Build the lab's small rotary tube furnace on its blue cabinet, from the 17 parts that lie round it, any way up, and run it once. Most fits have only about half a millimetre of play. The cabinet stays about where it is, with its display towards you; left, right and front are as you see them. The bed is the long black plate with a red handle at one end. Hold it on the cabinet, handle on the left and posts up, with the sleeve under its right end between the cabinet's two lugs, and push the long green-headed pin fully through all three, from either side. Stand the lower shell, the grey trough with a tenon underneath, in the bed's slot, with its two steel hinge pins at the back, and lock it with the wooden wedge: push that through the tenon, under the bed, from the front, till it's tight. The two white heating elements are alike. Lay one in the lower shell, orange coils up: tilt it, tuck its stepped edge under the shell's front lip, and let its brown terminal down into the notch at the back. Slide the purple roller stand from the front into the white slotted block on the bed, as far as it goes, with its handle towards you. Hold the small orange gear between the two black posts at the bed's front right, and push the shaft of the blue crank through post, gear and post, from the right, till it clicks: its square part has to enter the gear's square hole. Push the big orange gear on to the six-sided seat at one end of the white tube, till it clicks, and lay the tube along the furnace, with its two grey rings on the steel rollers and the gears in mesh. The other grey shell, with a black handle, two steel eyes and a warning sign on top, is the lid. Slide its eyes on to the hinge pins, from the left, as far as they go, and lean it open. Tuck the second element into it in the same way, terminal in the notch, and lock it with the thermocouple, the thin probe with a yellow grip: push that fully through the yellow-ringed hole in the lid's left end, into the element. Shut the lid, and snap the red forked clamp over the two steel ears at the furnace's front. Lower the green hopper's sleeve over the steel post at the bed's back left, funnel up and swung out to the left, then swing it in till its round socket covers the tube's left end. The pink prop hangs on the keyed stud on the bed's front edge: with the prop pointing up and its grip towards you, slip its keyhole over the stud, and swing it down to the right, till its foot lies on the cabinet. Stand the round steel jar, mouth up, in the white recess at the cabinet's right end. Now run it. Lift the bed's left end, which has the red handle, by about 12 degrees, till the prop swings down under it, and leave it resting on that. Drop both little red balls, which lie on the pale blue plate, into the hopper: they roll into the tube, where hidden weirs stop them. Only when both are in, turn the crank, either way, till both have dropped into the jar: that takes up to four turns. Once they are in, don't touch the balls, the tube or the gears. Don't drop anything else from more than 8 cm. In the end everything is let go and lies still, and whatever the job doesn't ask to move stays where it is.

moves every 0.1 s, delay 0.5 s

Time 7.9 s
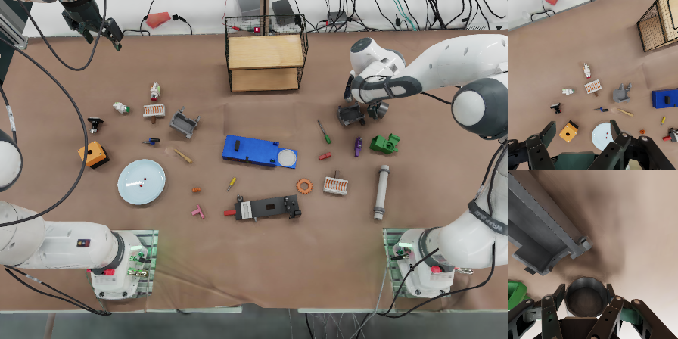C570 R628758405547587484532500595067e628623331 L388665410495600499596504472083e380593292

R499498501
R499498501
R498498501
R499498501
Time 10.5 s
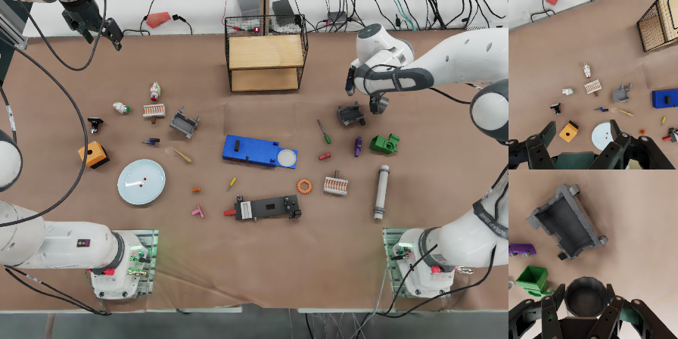C570 R620745402537591483525507597067e631614324 L388665410495600499596504472083e380593292

R463497480496498518490
R463497480497498519490
R461497479497498520490
R465497482498498519490
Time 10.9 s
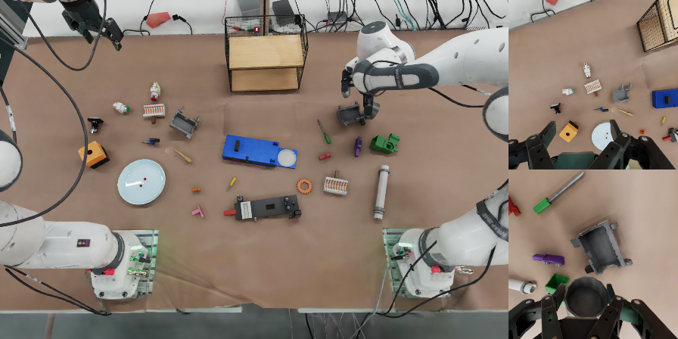C570 R608742394524595478517518597067e632611320 L388665410495600499596504472083e380593292

R464496481498498519490
R462496480498499520490
R467496483498499518490
R465496483499499519490
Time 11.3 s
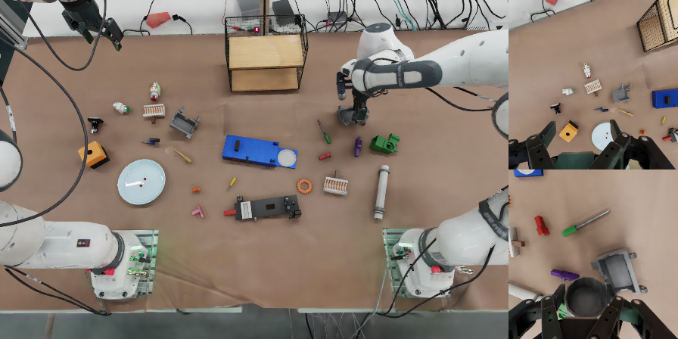C570 R596742388507596475509525597067e634609318 L388665410495600499596504472083e380593292

R462496483499499521490
R467496486499500518490
R466497485500500519490
R462497484500500520490
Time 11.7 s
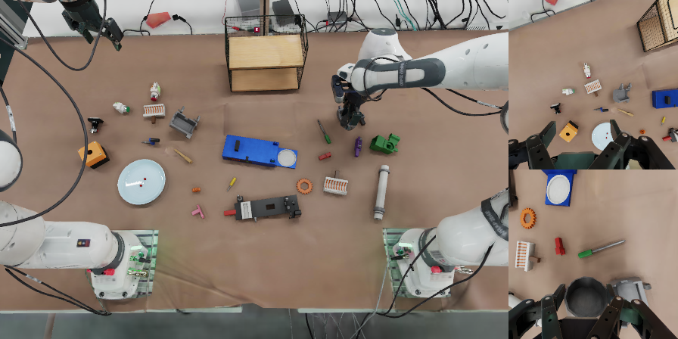C570 R584742382491596472499528596067e636607317 L388665410495600499596504472083e380593292

R466498487500500518490
R464499486500500519490
R460500486500500521490
R462501489500501519490
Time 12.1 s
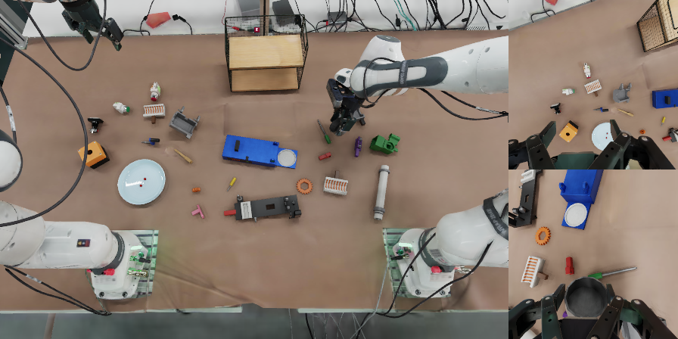C570 R574742377475592470491529595067e638607316 L388665410495600499596504472083e380593292

R459503489500501520490
R455504489500501522490
R457503491499501521490
R455505490499501521490
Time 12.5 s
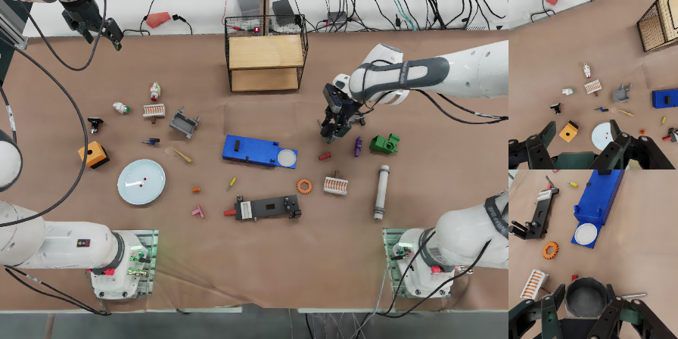C570 R564741371460587469482525595067e639607316 L388665410495600499596504472083e380593292

R453505491500502522490
R454504492500502521490
R453506490500502522490
R454507491500502521490
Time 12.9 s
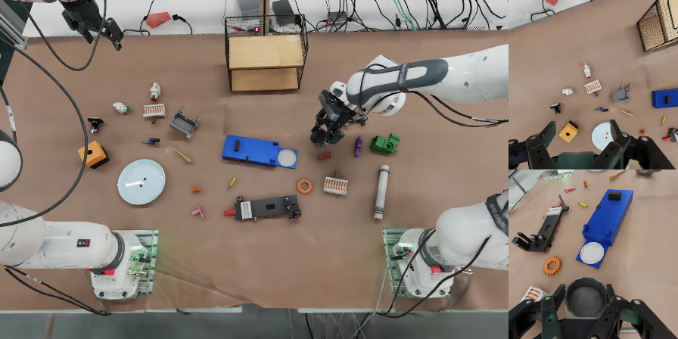C570 R554741365447579469475520595067e642608318 L388665410495600499596504472083e380593292

R456507493500503521490
R464504497499504517490
R471506501499504516490
R476506504499504514490
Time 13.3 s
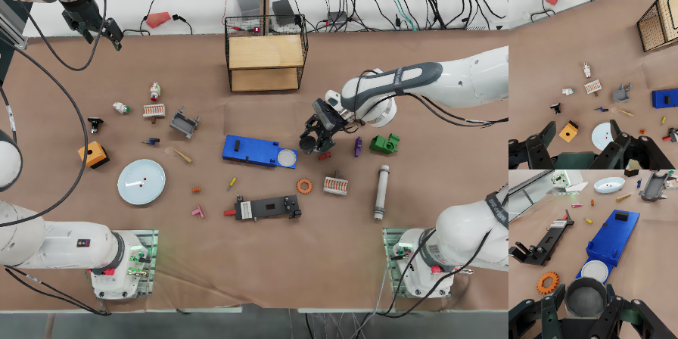C570 R543743359436570469469513594067e646614324 L388665410495600499596504472083e380593292

R479505507499505513490
R479504508498505512490
R481500510497505510490
R484500511497505509490
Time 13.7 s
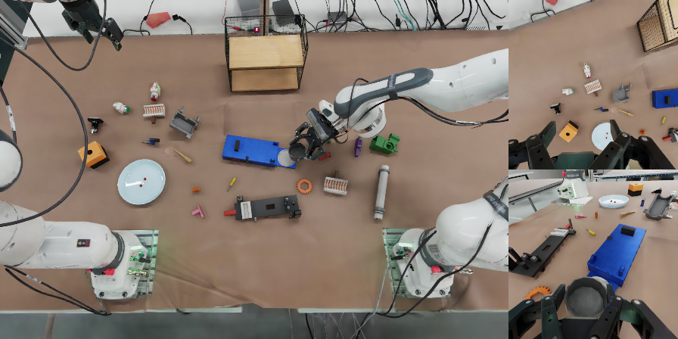C570 R533747354428562469464505593067e650624332 L388665410495600499596504472083e380593292

R486500512497506507490
R488502512498505506490
R489504511498505506490
R490504511497505506490
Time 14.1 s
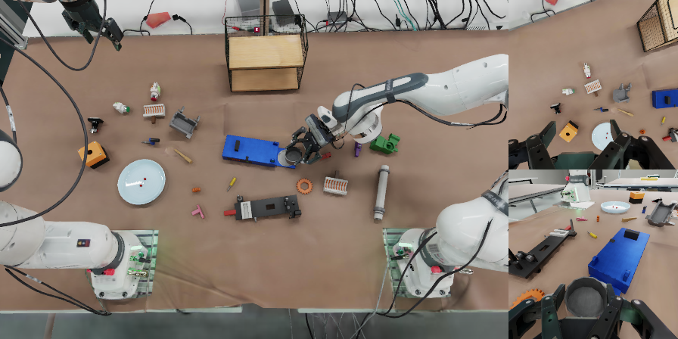C570 R530751352424557469463501593067e653632336 L388665410495600499596504472083e380593292

R491503511497505505490
R491501511497505505490
R492500511497505504490
R492499510497505504490
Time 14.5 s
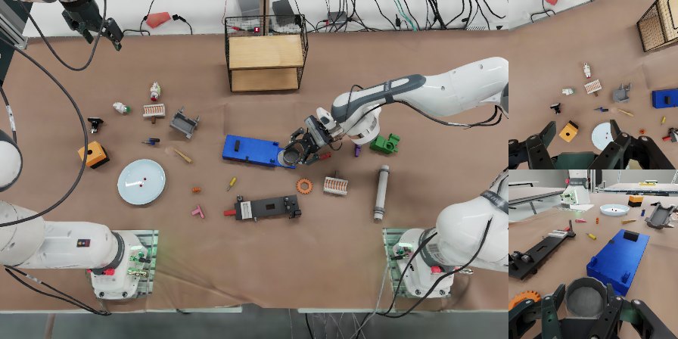C570 R529752352422554469463499593067e654635338 L388665410495600499596504472083e380593292

R492499510497505504490
R493499508497504504490
R494498506498503503490
R495497503498502503490
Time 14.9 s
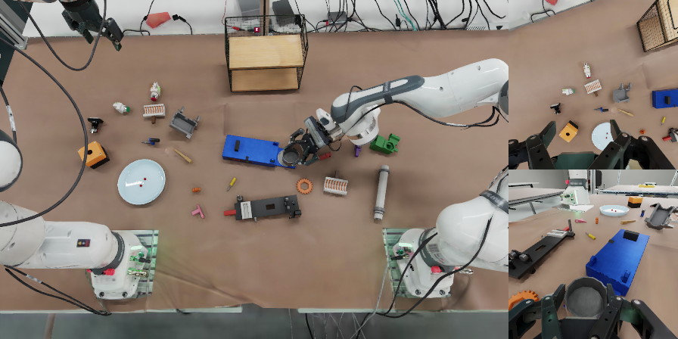C570 R528753353421553469463499593067e655638339 L388665410495600499596504472083e380593292

R497497501
R499497499
R500498498
R501499498
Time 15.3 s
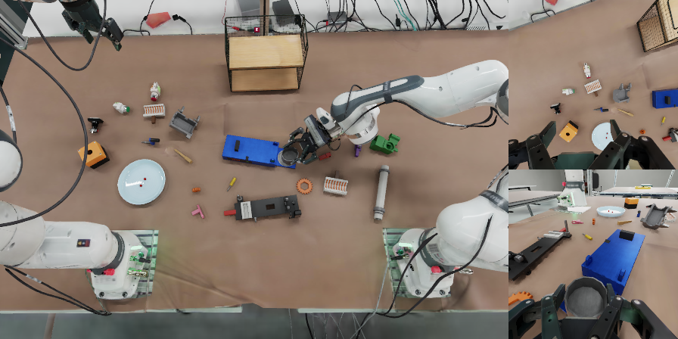C570 R527754355419551471466500594067e655640340 L388665410495600499596504472083e380593292

R502500498
R502501498
R503501498
R503501498
